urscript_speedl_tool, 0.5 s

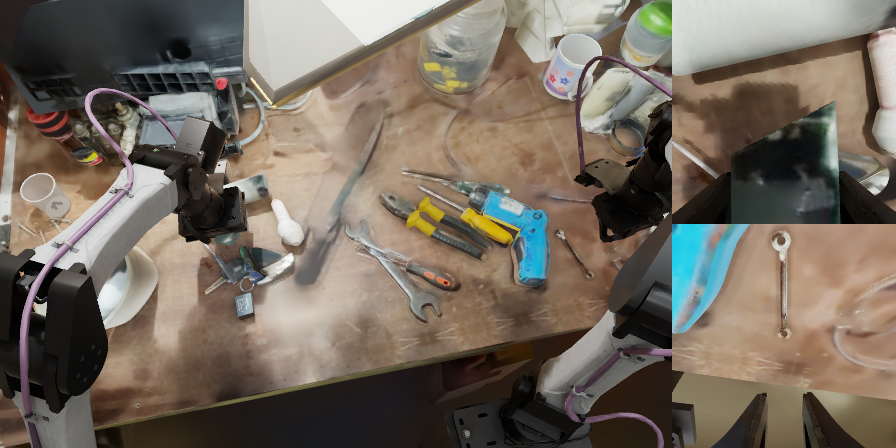R 440 733 348, 6 99 -11, 92 -1 40, 18. L -184 788 384, 17 98 13, 98 -19 11, 51. Camera 857, 0 90 45, 100 0 0

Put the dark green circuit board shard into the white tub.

speedl(in_tool([0.000, 0.000, 0.000, 0.00, 0.00, 0.00]), a=5) # right
rq_move(202) # right
speedl(in_tool([-0.003, 0.003, -0.016, 0.00, 0.00, 0.01]), a=5) # left
rq_move(226) # left
